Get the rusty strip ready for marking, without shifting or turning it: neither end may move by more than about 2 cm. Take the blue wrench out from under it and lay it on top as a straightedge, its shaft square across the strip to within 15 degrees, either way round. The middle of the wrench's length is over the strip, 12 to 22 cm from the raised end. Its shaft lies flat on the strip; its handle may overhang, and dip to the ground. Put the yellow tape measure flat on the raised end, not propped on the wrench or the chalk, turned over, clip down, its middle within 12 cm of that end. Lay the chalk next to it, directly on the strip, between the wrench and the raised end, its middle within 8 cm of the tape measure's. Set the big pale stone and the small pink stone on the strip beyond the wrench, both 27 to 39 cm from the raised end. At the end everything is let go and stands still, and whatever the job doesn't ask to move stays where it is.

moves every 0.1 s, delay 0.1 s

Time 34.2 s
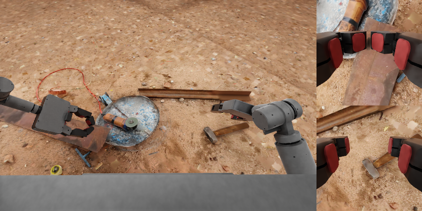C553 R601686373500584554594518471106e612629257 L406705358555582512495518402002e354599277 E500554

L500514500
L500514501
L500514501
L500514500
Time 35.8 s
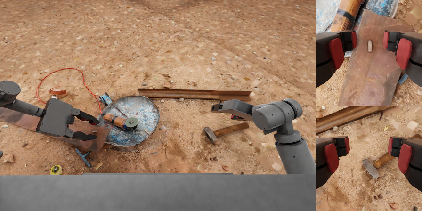C553 R601686373500584554594518471106e612629257 L405712358555583511495517402089e356600280 E500554

L497488497500500500507
L497488498
L497487497
L497489498
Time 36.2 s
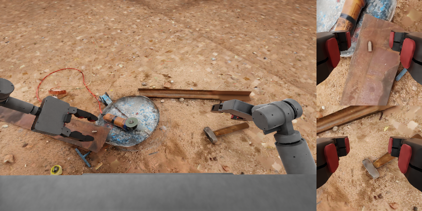C553 R601686373500584554594518471106e612629257 L404706357555583512495517402106e353599277 E500554

L498495499
hold
hold
hold
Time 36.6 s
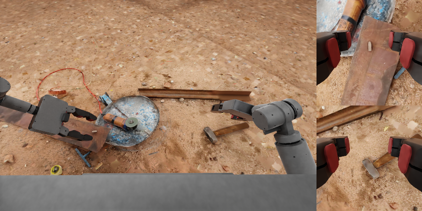C553 R601686373500584554594518471106e612629257 L403704356555583512495517402106e352599276 E500554

L503501498e502502501
L510501495497500500500e507505503
L518501490494500501500e514508507
L524501488492499502500e519513507
L524502486491498503500e524515508
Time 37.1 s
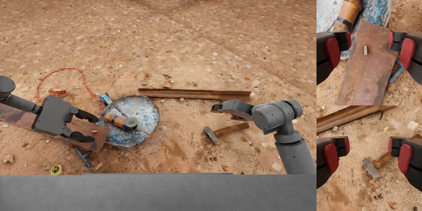C553 R601686373500584554594518471106e612629257 L410704352554584505496509400106e357602278 E500554

L524500487490496504500e528517508
L522498488490493506500e532517508
L518496490490491508500e534517507
L515494492490488508500e536514508
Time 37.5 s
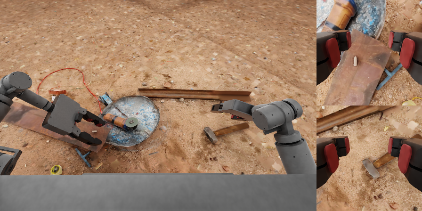C553 R601686373500584554594518471106e612629257 L420703347546589497505494400106e370609281 E500554

L509493495491486508500e536513506
L506493495492485508500e534511505
L503492495493485507500e530508503
L503492496495487505500e526506502
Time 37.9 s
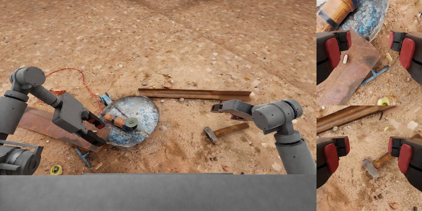C553 R601686373500584554594518471106e612629257 L422700344537593494528483406106e383613284 E500554

L501494496496490504500e520504501
L501497497497494503500e511502501
Le504501500
hold
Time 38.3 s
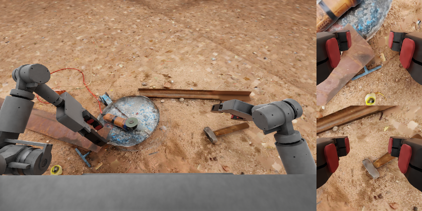C553 R601686373500584554594518471106e612629257 L423698343534594494538481410106e389614284 E500554

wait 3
B501505503
B500510507
B500515510
B500519512
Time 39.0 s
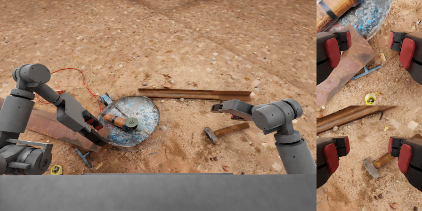C554 R599686373500584554594518471106e608629257 L420698344533594494538481410106e386613285 E500554

B500520512
B500520513
B500520514
B500520514
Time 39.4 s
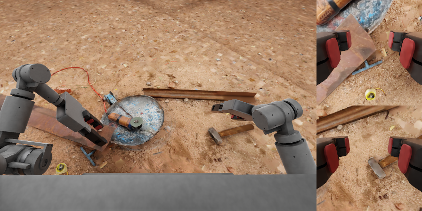C553 R597685374500584554594518471106e607628258 L418697345534594494538481410106e385613286 E500554

B500520514
B500520514
B500520514
B500520514
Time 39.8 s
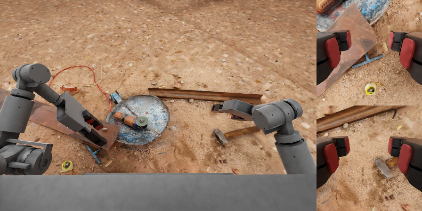C553 R600688378500584554594518472106e612631262 L422700346534594494539481410106e389616287 E500554

B500520514
B500520515
B500520515
B500520514
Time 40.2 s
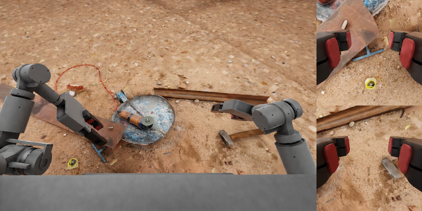C553 R595685376500584554594518472106e606628260 L417697345534594494539481410106e384612286 E500554

B500521514
B500521514
B500521514
B500520514
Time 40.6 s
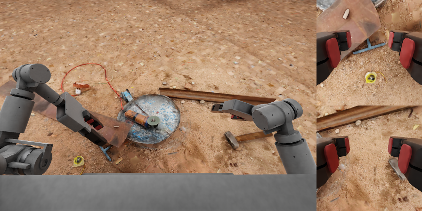C553 R594684374500584554594518471106e605627258 L416696345533594494538481410106e382612286 E500554

B500520514
B500520515
B500520515
B500520514
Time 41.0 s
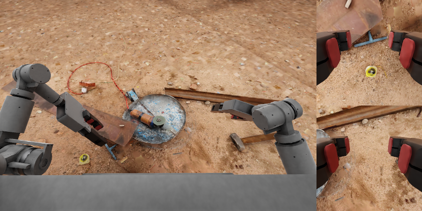C553 R597685373500584554594518471106e608628257 L419697344534594494538481410106e386612285 E500554

B500520514
B501520514
B501520514
B501520514
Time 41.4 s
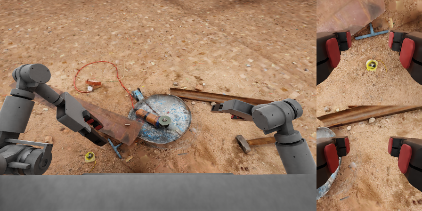C554 R597687377499584554595518474106e611630261 L419698342534594495541481411106e388614282 E500554

B500520514
B500520514
B500520515
B500520515
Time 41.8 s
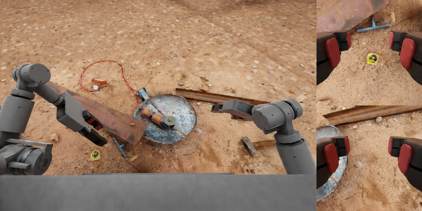C554 R595688375500584554594518473106e608631259 L417700343534594494540481410106e385615284 E500554

B500520515
B500520515
B500520514
B500520514
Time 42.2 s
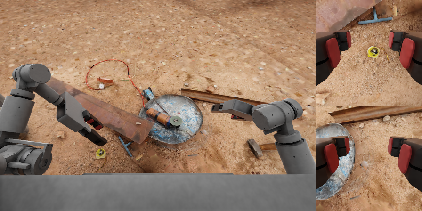C554 R593685373500584554594518472106e605628257 L415697343534594494539481410106e382612283 E500554

B500520514
B501515511
B501510507
B501506504
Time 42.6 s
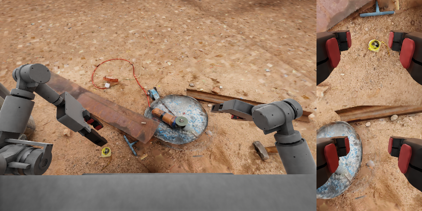C554 R597684375500584554594518472106e609627258 L418695344534594494539481410106e386611285 E500554

hold
hold
hold
hold
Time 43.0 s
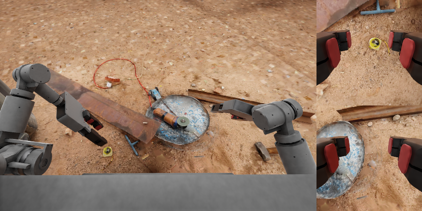C553 R599684371500584554594518472106e611627254 L421695340533594494539481410106e389611280 E500554

hold
L501502500e500502499
L505506499500499502500e502503498
L511512497498497505500e505504498
L517517496498496507500e508504500
L523520495499496508500e511505499
L529522493499496509500e514505499
